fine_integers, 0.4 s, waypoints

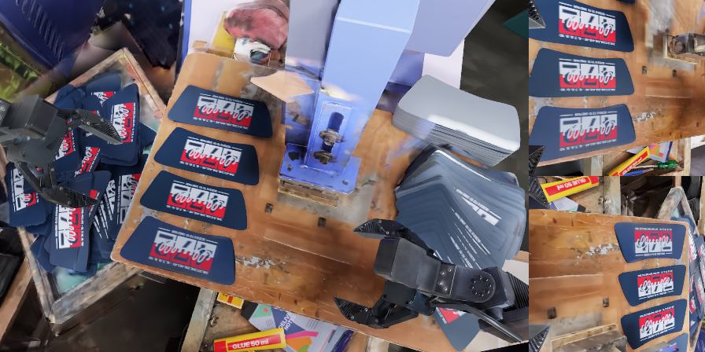R 285 -75 137, 11 62 -78, 99 -11 5, 103. L 346 326 139, 0 -63 -77, -100 2 -1, 103. Camera 171 25 841, 31 7 -95, 23 -97 0
28456,-7529,13747,-19463,-17709,-7410,10300,34553,32567,13931,18060,-18471,6562,10286

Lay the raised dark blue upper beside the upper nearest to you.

28467,-7540,13751,-19461,-17710,-7405,10294,34291,32560,13692,18057,-18429,6489,10300
